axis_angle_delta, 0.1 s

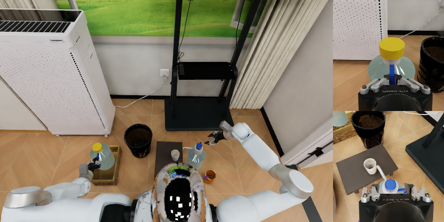R 532 -254 452, 25 47 -85, 88 -48 0, 61. L 412 523 338, 83 6 -56, 8 -100 0, 12. Camera -104 36 1549, 63 0 -78, 4 -100 2

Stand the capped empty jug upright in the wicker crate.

right position: 0.0 0.0 0.0; rotation: 0.65 -0.65 -0.39 0.1; gripper: 6.1
left position: -0.1 0.1 -2.1; rotation: 0.10 0.90 0.42 0.4; gripper: 0.0
